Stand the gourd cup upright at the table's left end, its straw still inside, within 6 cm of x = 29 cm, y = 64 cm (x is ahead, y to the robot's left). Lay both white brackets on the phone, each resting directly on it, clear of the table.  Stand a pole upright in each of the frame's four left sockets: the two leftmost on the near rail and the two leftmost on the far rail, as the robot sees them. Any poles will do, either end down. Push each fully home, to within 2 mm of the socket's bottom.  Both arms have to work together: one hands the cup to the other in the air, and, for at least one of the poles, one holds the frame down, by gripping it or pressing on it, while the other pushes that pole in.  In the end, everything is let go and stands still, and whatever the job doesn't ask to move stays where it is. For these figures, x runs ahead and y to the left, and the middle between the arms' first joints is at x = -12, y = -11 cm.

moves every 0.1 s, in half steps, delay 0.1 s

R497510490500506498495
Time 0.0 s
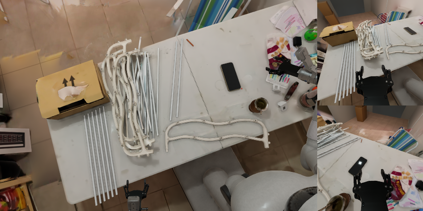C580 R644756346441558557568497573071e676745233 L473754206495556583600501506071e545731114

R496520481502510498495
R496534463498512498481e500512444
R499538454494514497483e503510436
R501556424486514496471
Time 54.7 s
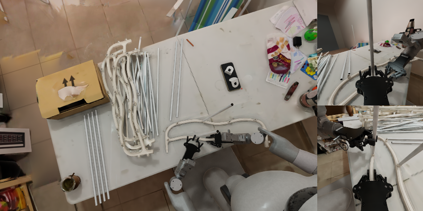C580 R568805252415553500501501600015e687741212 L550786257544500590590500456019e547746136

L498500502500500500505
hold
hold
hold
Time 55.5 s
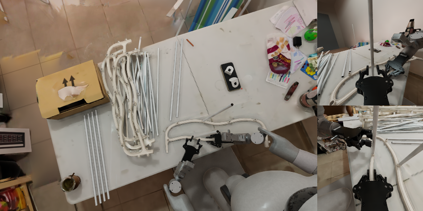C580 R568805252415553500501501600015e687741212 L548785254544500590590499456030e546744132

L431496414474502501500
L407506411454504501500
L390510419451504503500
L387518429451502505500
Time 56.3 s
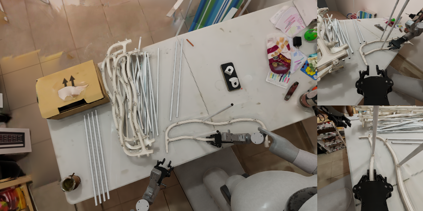C580 R568805252415553500501501600015e687741212 L507790224543552574590476465026e522726117

L370516457453494511500
L368514457452492513500
L368510457454490515500
L368506455454488517500
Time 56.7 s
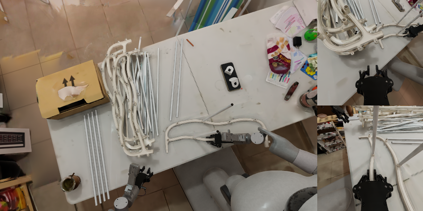C580 R568805252415553500501501600015e687741212 L480794214534578553594473480024e505717122

L368502453454486519495
L371500451456484519495e436448549
L373498450457480521500e448458551
L373496448459478524500
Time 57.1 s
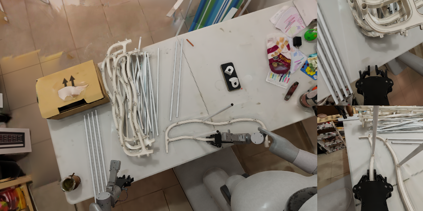C580 R568805252415553500501501600015e687741212 L453795203518595526598482499020e492708131

L390494457466480520500
L403492465472480517500
L434494479483486512500
L463498492491492507500
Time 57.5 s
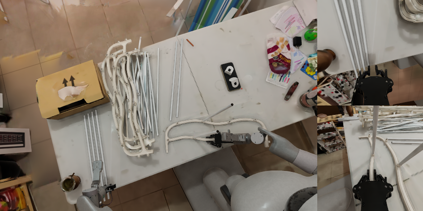C580 R568805252415553500501501600015e687741212 L431795193501600503599498516019e486706141

L484500496496496504500
hold
hold
hold
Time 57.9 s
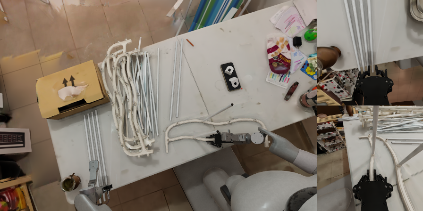C580 R568805252415553500501501600015e687741212 L428794192499600500598501519019e485707144

L501514506
L501528512
L500546520
L499556526
L502544520
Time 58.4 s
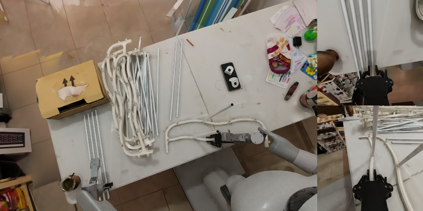C580 R568805252415553500501501600015e687741212 L427801195499600500598501518019e486711147

L501528508
L498520500
L500520500
L500512500500498500481
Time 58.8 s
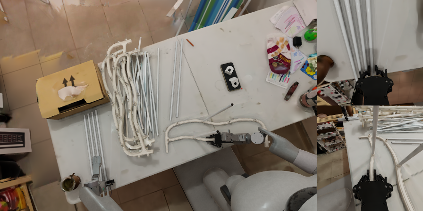C580 R568805252415553500501501600015e687741212 L427807197499600500598501519019e486715151

L500504500500498500481e496494504
L500502500500500500491e496492502
L498500496498502500492
L500500496498500500492
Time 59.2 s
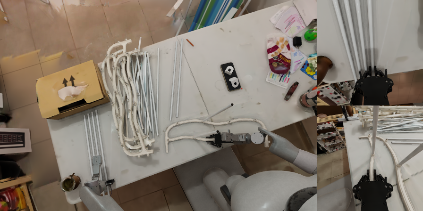C580 R568805252415553500501501600015e687741212 L427808197499600500598501519010e486714152

L500502496
hold
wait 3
L500488498504500500491
L500476496506500501491
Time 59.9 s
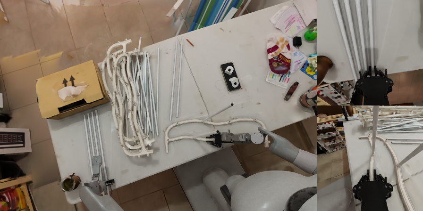C580 R568805252415553500501501600015e687741212 L428808197499600500598501519010e486713151

L507446495514500500491
L514426500525502497491
L530422503529504493491
L551430514534508488491
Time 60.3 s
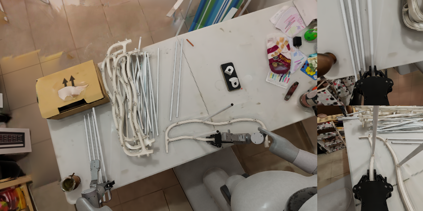C580 R568805252415553500501501600015e687741212 L431797198502599515598495519010e487707140

L560438519534510488491
L564442519529508489491
L580442525532510487491
L593438535536510486491
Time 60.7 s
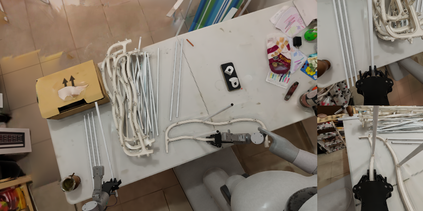C580 R568805252415553500501501600015e687741212 L444783204512591539598482510010e491700127

L602438544538510486491
L607438550540510488491
L610442557539508490491
L612446561539508492491e560538468
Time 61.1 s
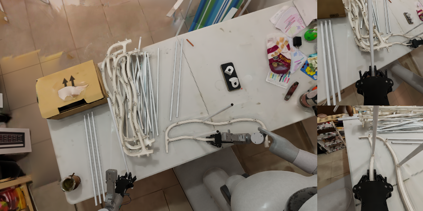C580 R568805252415553500501501600015e687741212 L465771213524576561596472497010e503708118

L611452565539508494491e559538478
L611462565537508496491
L612468575538506498491
L610472581540504500491
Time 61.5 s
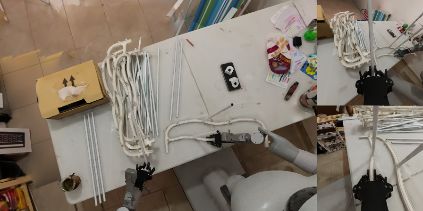C580 R568805252415553500501501600015e687741212 L488762227530556578595472484010e516717114

L605484588542502503491
L598494596544500505491
L589506603544500507491
L581514606543500509491
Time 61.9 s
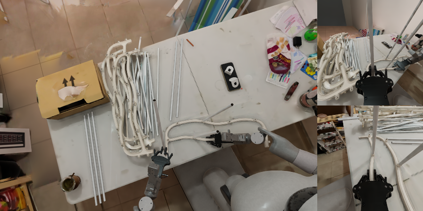C580 R568805252415553500501501600015e687741212 L508761246528531591595482476010e528730118

L570526612541498509491
L563532616537496508491
L549536602529498507491
L538538589522500504491
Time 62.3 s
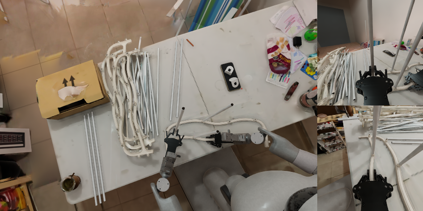C580 R568805252415553500501501600015e687741212 L522768268525507597597497475010e536743133

L518532558512498501491e519530567
L508522533e514516540
L501510512
L500500504
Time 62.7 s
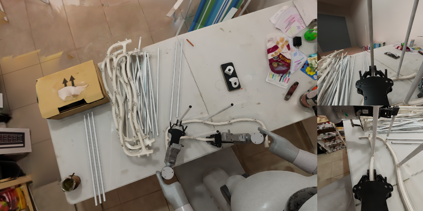C580 R568805252415553500501501600015e687741212 L526774278524500597597499476010e539749145

hold
hold
L500496502
L500496502
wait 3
L498506498
L498514496
L496522496
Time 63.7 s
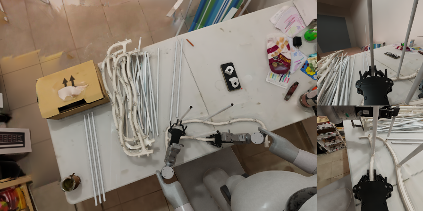C580 R568805252415553500501501600015e687741212 L526775278525500597597500475010e539749145

L498522498
L500520500
L502518500
L500516500
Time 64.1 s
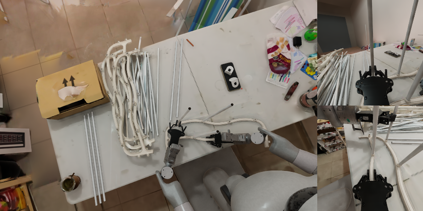C580 R568805252415553500501501600015e687741212 L526779277524500597597500476010e539750146

L500514500
L500510500
L500506500
hold
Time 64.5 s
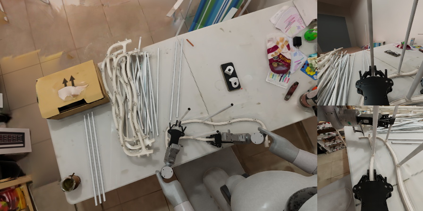C580 R568805252415553500501501600015e687741212 L526781277525500597597500475010e539750147

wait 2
L500508498
L500514498
L500520498
L500520498
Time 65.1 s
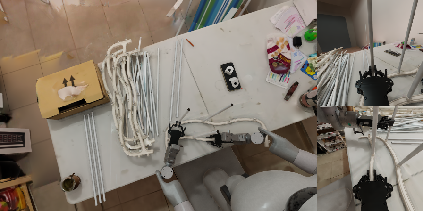C580 R568805252415553500501501600015e687741212 L526783277524499597597500476010e539750148

L500520498
L500522498
L500516498
L498514498
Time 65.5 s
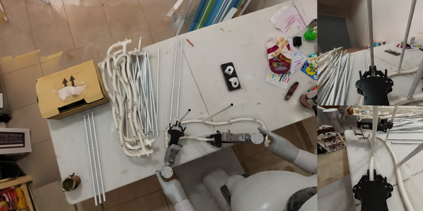C580 R568805252415553501501501600015e687741212 L526784277525498597597501475010e539750149

L498514496
L498514496
L498514496
L498514496
L498514496
L498514496
L498514496
L498514496
L498514496
L498514496
L498514496
L498514496496500500522
L498514496496500500522
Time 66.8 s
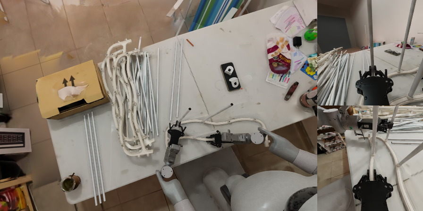C580 R568805252415553501501501600015e687741212 L526785277525498597597500475011e539751150

L498510496496500500517
hold
hold
hold
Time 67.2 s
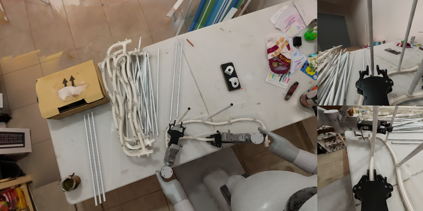C580 R568805252415553500501501600015e687741212 L526786277525500597597500475030e539750149

hold
L497496488
L493492473
L482488442498498498500
L477484419496500498500
L468502390477502491500
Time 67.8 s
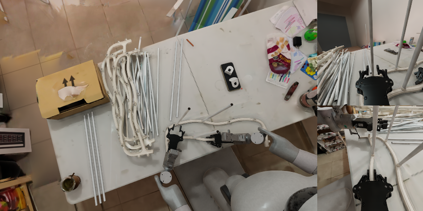C580 R568805252415553500501501600015e687741212 L524784269524500597597499476030e538747142

L458514373459502487500
L444520369453504487500
L435522376453504487500
L416524388451506492495e449440450
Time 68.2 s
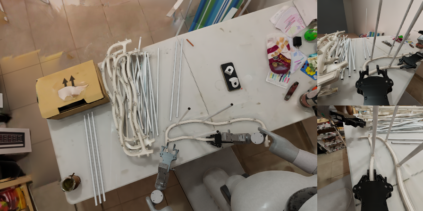C580 R568805252415553500501501600015e687741212 L514787244527525593596482477030e532736123

L407526399448508494495e437444471
L389516417452504499494
L382516422449504502500
L375510432449502506500
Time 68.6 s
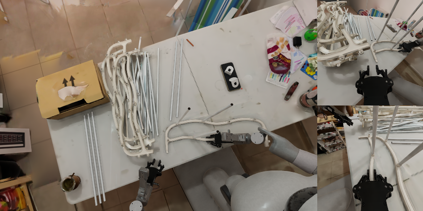C580 R568805252415553500501501600015e687741212 L494793223533556576594470482024e518724118

L370504443451502509500
L367500449452500513500
L364500453454496517500
L366496453454494519495
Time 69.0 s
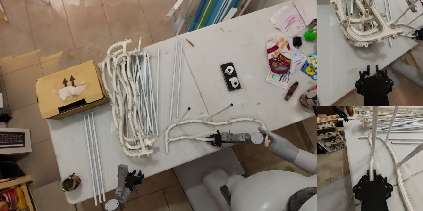C580 R568805252415553500501501600015e687741212 L468795210528582550596471494023e500712124

L368492453456492519495
L370490453457488521500
L372492453459486522500
L390490459466486520500
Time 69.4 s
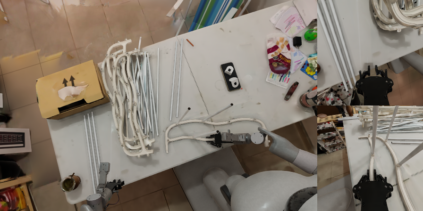C580 R568805252415553500501501600015e687741212 L441796198512597519599486508019e488705135

L405492465472486517500
L440496479483490510500
L465498492491492507500
L484500496498496504500
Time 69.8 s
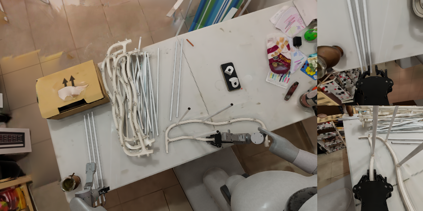C580 R568805252415553500501501600015e687741212 L423795190500600500599500517019e484706145

hold
hold
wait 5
L501514506
L500526514
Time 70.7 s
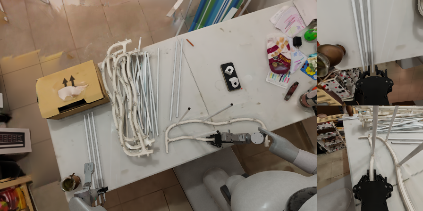C580 R568805252415553500501501600015e687741212 L422795190499600500598501518019e484707147

L500544522
L499554528500498500500
L502544520
L501528508
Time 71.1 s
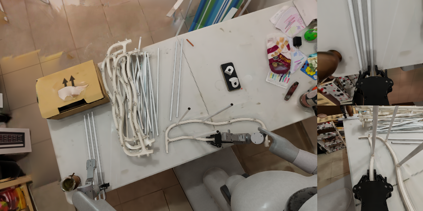C580 R568805252415553500501501600015e687741212 L422804194499600500598501519019e485712153

L498518500
L500518500
L500510500498500500482e497496510
L500504500498500500482e495492506
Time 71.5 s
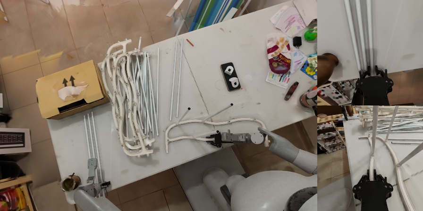C580 R568805252415553500501501600015e687741212 L422808194499600500598501519015e486714156

L496500496498500500491
L496498496500500500492
L500500498500500500491
hold
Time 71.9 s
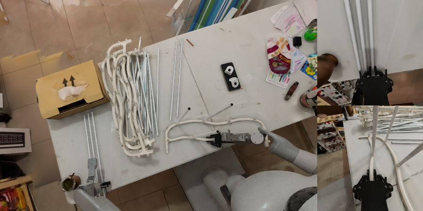C580 R568805252415553500501501600015e687741212 L422808194499600500598501519010e485714156

hold
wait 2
L500486498502500500491
L500472496506500501491
L499452492518500502491
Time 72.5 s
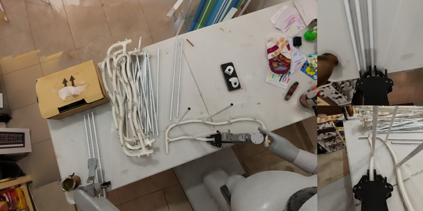C580 R568805252415553500501501600015e687741212 L423807194500600501598500519010e485712153

L501442488528502501491
L511450487536506498491
L525466497543510497491
L542476501541510495491
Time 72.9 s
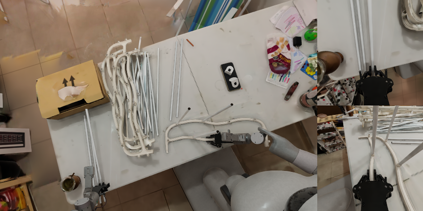C580 R568805252415553500501501600015e687741212 L425796196501596527599494516010e487705139

L554478504539508494491
L573478512539506494491
L589476518539506494491
L610474526541506495491
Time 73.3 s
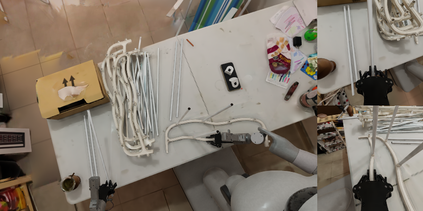C580 R568805252415553500501501600015e687741212 L437789201507582556599487507010e493701125

L621470536543502497491
L626466542542500499491
L628464545540500498491
L627464549538498500491
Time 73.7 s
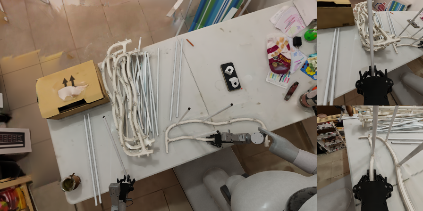C580 R568805252415553500501501600015e687741212 L462782209510561578599484500010e511708112

L627464550536494502491
L629464555536492504491
L628466559534492506491
L623466566535490510491e595530497
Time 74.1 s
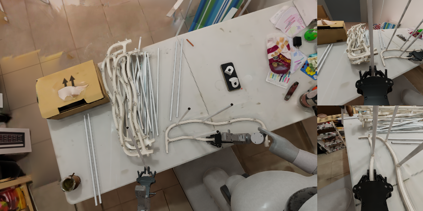C580 R568805252415553500501501600015e687741212 L488775220504539592599488501010e532716106

L621464572535488510491
L603474590537488510491
L582480608539486514491
L538504609531490510491
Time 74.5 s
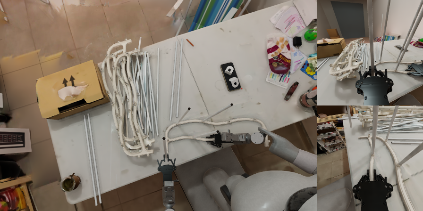C580 R568805252415553500501501600015e687741212 L510769237493514599600498507010e548725110

L503524603524494505491
L488528569514496504491e504560573
L496524538e505532545
L498516514
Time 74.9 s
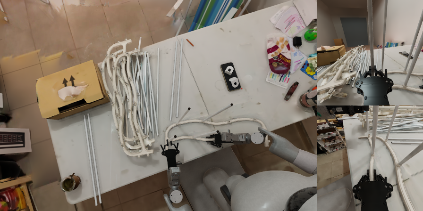C580 R568805252415553500501501600015e687741212 L512774253489500599599500511010e552739124

L501502506
L504498502
L502500502
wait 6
L502508496
L505516494
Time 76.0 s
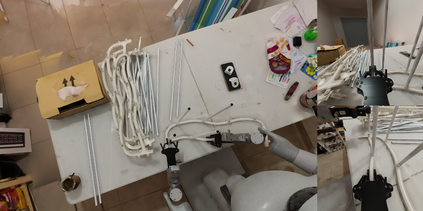C580 R568805252415553500501501600015e687741212 L512775254489500599599500511010e552741126

L502522496
L500520498
L500518500
L500516500
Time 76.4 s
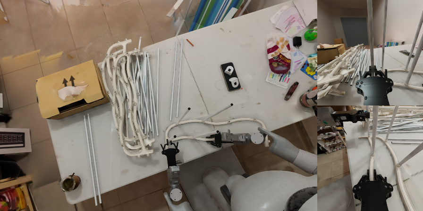C580 R568805252415553500501501600015e687741212 L512779254489500599599500511010e552741127

L500510500
L500504500
hold
hold
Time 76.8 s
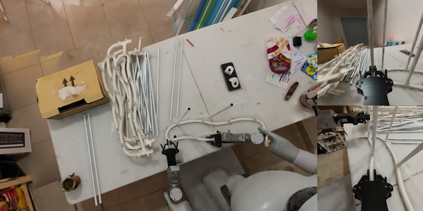C580 R568805252415553500501501600015e687741212 L512780254489500599599500511010e552742128

L500508500
L500514498
L500518498
L500522498
L500520498
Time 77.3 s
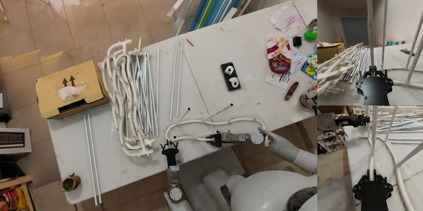C580 R568805252415553500501501600015e687741212 L512783254489499599599500511010e552743129

L500522498
L500516498
L500514496
L500514496
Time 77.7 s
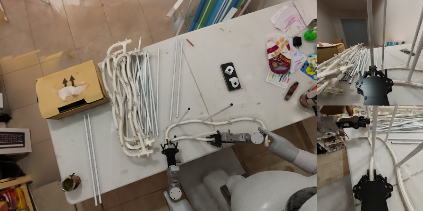C580 R568805253415553501501501600015e687741212 L512784254489498599599501511010e552743130

L500514496
L500514496
L500514496
L500514496
L501514494
L501514494
L500514496
L500514496
L501514494
L501514494
R500500500500500500525 L500514496496500498521
R500500500500500500525 L500514496496500498521
R500500502502500500520 L500510496498500500517
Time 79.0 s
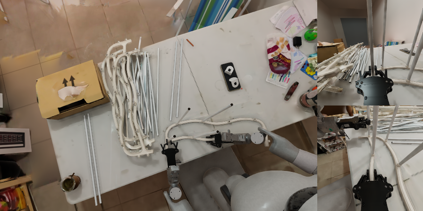C580 R568805252415553500501501600027e687741212 L512785254489499599599500511019e552743130

R500500502502500500505 L500498498500500500505
hold
hold
hold
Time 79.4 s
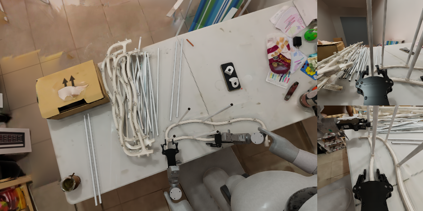C580 R568805253415553501501500600039e688741212 L512786253489500599599500511030e552743130

R502492500 L499496490
R506482499 L500494478
R516464500 L505488452
R524450501 L508480432
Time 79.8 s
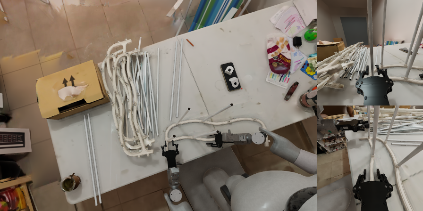C580 R568802252415553501501500600039e689740211 L513785250489500599599499511030e552741127

R530442499498500500516 L507478438492500499518
R536442498498500498516 L505476454484500498518
R528460497500500498514 L501474470486500500524
R519476496500500500507 L501478476488500501515
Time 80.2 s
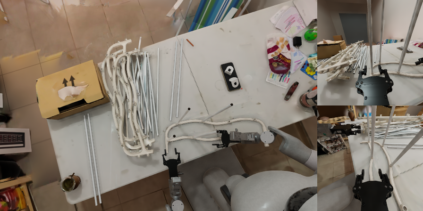C580 R574791253415553501501500600055e695735211 L514780240489506599599499511048e554734117

R510490499 L500488486494500499509
R506498501 L501496494
hold
hold
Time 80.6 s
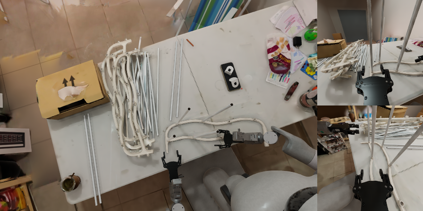C580 R575789252415553501501500600060e698733210 L514778237489510599599499511060e555730114

hold
hold
hold
hold
